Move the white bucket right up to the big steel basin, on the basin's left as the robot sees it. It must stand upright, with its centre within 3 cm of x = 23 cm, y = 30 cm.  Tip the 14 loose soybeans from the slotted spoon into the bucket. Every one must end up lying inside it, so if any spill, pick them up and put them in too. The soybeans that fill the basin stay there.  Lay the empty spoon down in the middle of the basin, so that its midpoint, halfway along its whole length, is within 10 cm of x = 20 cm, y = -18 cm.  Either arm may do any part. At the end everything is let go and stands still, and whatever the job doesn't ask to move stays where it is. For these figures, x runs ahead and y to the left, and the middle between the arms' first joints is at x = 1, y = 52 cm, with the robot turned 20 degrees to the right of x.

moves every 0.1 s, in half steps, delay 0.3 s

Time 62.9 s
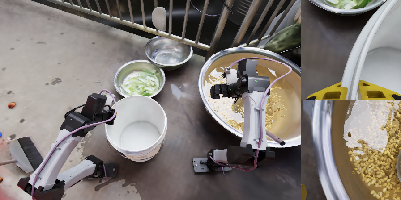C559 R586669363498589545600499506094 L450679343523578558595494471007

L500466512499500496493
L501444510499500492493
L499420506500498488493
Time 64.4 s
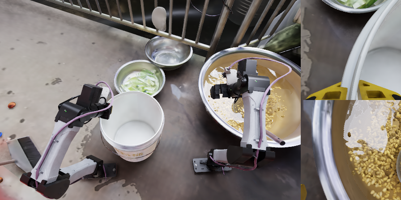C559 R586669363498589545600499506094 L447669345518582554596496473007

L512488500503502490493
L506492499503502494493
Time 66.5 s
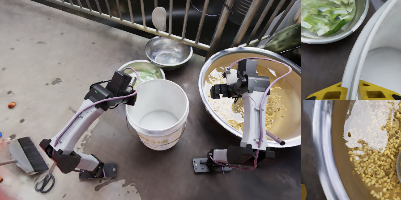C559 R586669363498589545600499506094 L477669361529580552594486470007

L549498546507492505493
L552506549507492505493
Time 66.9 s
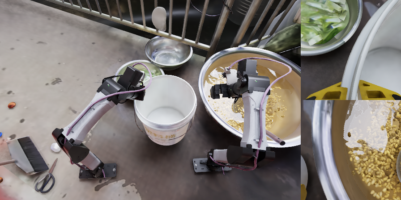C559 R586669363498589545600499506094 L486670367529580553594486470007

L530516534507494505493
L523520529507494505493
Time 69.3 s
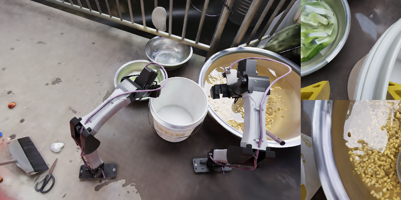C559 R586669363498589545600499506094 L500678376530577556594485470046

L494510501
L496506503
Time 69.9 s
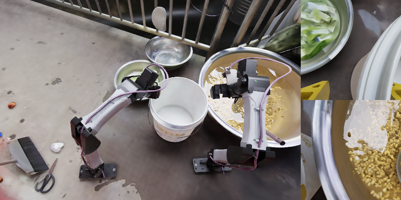C559 R586669363498589545600499506094 L499680375527578556595488470047

L498498504
hold
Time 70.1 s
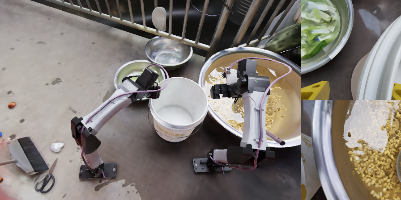C559 R586669363498589545600499506094 L499680375527579556595488470047

hold
hold
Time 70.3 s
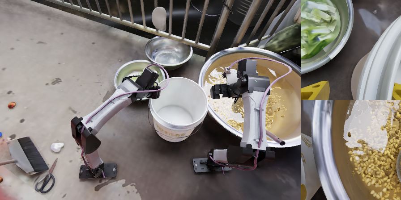C559 R586669363498589545600499506094 L499680375527579555595488471047

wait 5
R518508500496500498500 L497480494500500498524
R538514501495502495500 L494462487500500500524
R563526498489502495500 L492436471502502496513
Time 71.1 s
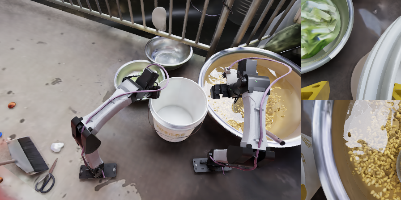C559 R586669363498589545600499506094 L499680375527579555595488471047

R575534495487500494500 L496416455503506494500
R573536493485498494500 L492412449503506492500
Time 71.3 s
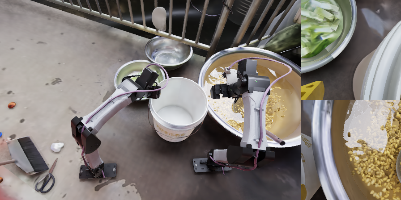C559 R588670363499589545600498505094 L496680376523580556596491474070

R568538486484494496500 L473412444505504495500
R567540482484492498500 L455420442505504495500
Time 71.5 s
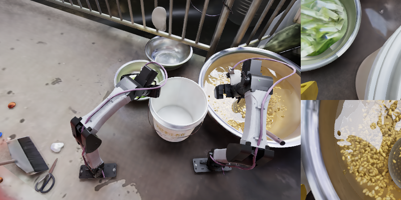C559 R595671363503591542600496502094 L495676375522580555596491474070

R569542479484492500500 L442424436505504495500
R570542473484492502500 L432432435505504495500
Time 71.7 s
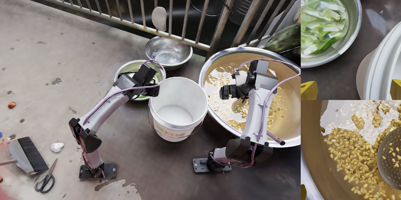C559 R601674362505592539600494501094 L493671373521580556596491475070

R567542468483492504500 L427442438506502497500
R563542464485492506500 L427460442
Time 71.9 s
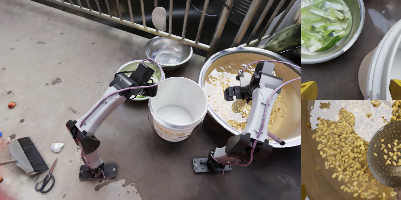C559 R608676360506593536600493500094 L489667370520580556597493476070

R558542459485490508500 L431478443502506500500
R554544454485490510500 L433486443502506502500
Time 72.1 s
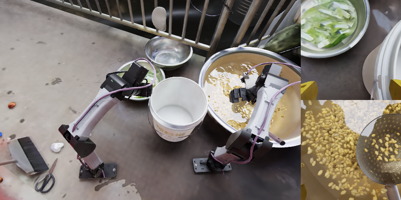C559 R615679358507594533600492499094 L482662366519579558598492479070

R552542452487490510500 L437486442504508501500
R547542447488492513500 L437486438504508501500
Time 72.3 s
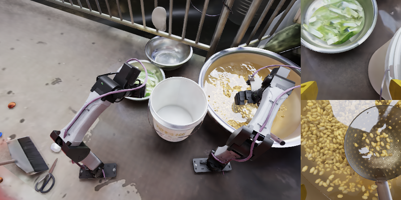C559 R622681355507595530600493499094 L474660364516579559598494482070

R543542445488492513500 L437488438504508501500
R539540444490492515500 L439492438504508501500
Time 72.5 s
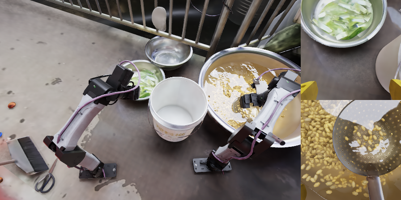C559 R628684352507596527600493499094 L468660360513580559599496484070

R526536455492490515500 L447498439504508501500
R512530465494490513500 L457502444504508501500
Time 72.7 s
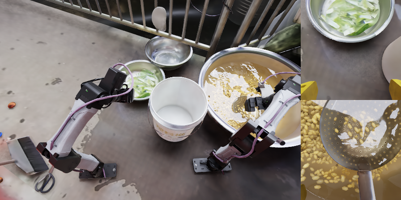C559 R633686347506597525600494498094 L461660356511579560599497486070

R499522478497490512500 L468504450504510499500
R494518483497492512500 L477504459504510499500
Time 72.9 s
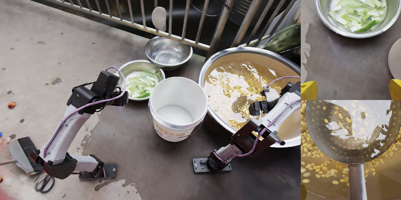C559 R638689343505597523600495498094 L455660353509579560599498488070

R494518485498494512500 L484502466502510498500
R491516489498496514500 L499498476502512496500
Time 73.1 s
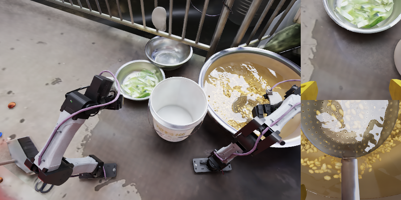C559 R640690341504597522600496500094 L450660349507579561599500489070

R487514492498496512500 L503500478502512496500
R484512496498496512500 L505502476502512496500
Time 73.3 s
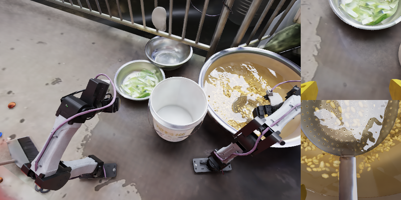C559 R640690340504597522600495501094 L448661347506579561600500490070

R484512498498498512500 L503502474502512496500
R484512498498498512500 L501498474504512497500
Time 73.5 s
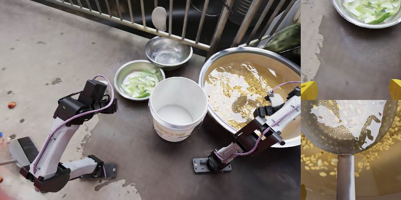C559 R641690339504598522600496501094 L446661346505579561600501491070

R484512496498498512500 L501498476504512497500
R484510496499498510500 L501500476504512497500
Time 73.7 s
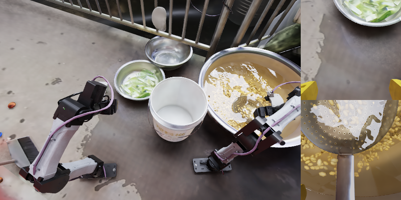C559 R641690339504598522600496502094 L445662345504579561600502491070

R488506497499500508500 L504500480503512494500
R492504497 L510498485503512494500
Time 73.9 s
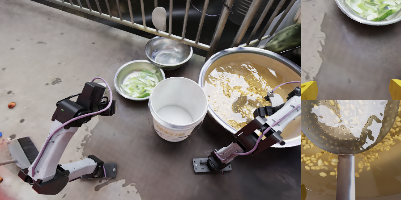C559 R641691340502598522600497502094 L444662344504579561600502491070

R496502498 L514498488503512494500
L518498488503514494500
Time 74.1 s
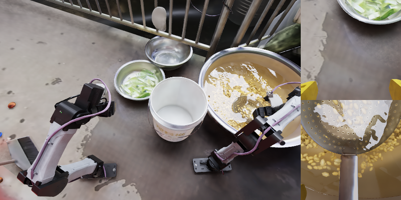C559 R639692339500598521600500503094 L443662343503579561600503492070

L518498488503514494500
L518498488503514494500
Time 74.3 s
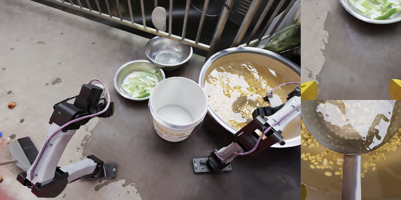C559 R639692339499598521600501503094 L442662343503579561600503492070

L519496490503512492500
L517494496503510492500
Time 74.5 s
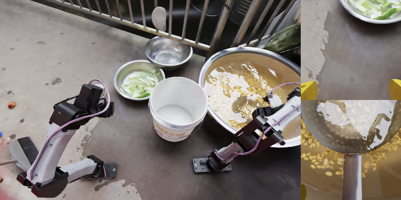C559 R639692339498598521600501503094 L442662343503579561600503492070

L516496500503508494500
L514498504502506496500
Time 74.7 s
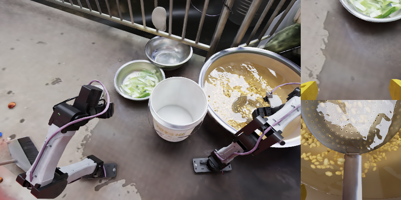C559 R639692339498598521600501503094 L442662342504579561599502490070

L508498503
L504498502
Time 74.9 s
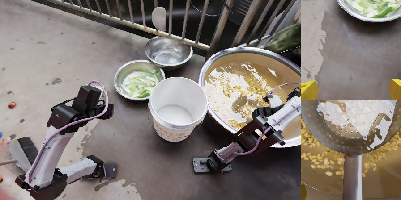C559 R639692339498598521600501503094 L443662341507579561599501488070

hold
hold
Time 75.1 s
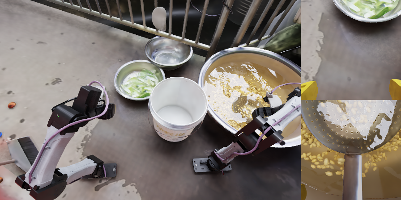C559 R639692339498598521600501503094 L444662342508578562599500486070

hold
hold
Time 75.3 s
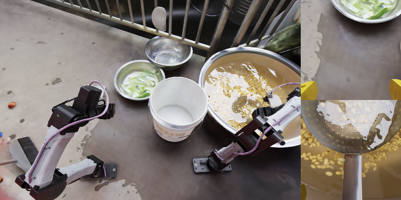C559 R639692339498598521600501503094 L444662342509578562599500486070

R502514486492502499500
R502528470484506500500
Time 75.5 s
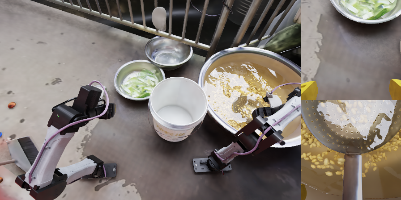C559 R639692339498598521600501503094 L444662342509578562599500486070

R504550456480508497493
R507562448481508494493
R510552455485506492500
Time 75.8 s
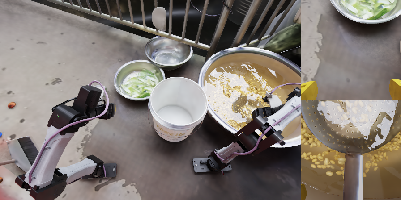C559 R638694338496598519600503502094 L444662342509578562599500486070

R514538468492504487500
R519532478498502486500
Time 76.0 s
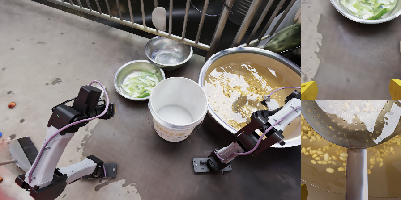C559 R637701334493599513600507500088 L444662342509578562599500486070

R516518486500500486460
R515504494500498488460
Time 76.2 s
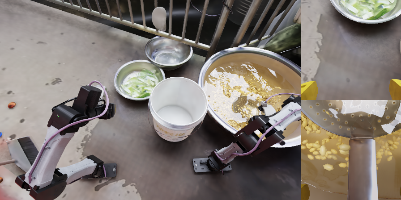C559 R637705330493599510600507497088 L444662342509578562599500486070

R512490498499498490460
R509490495499498492460
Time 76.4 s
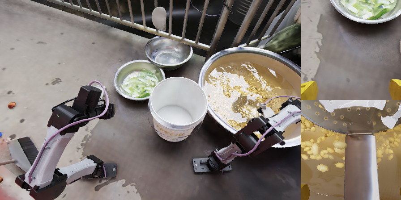C559 R637708329495599510600505497069 L444662342509578562599500486070

R507490495499498494461
R505490495499498494471
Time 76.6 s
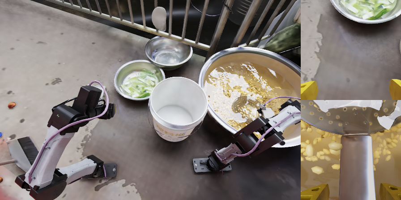C559 R638708330496599510600504497039 L444662342509578562599500486070

R505490495499498494471
R505490495499498494471
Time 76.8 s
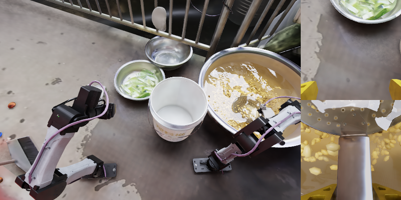C559 R638708330496599510600504497030 L444662342509578562599500486070

R505470495501498494490
R505452495505498493490
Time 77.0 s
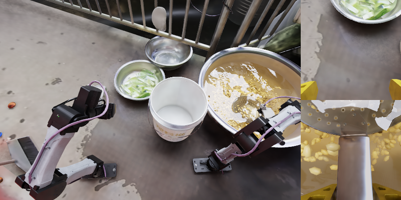C559 R638708330496599510600504498030 L444662342509578562599500486070

R504424497513500494490
R506402503525500493490
R501400510531498494490
R492410515535496496490
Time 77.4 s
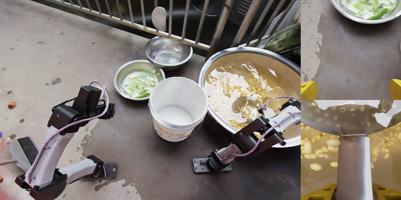C559 R639706328496599510600504497030 L444662342509578562599500486070

R486438518526496499490
R486460518520496501490
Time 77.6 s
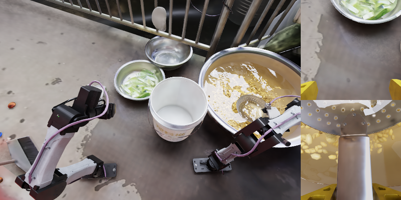C559 R641699327500599515600501496030 L444662342509578562599500486070

R492472519516496500490
R496474520514496498490
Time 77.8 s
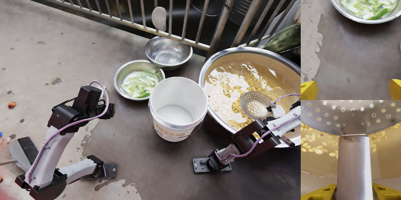C559 R640695327500598520600501496030 L444662342509578562599500486070

R498474518513498496490
R500474518513498496490
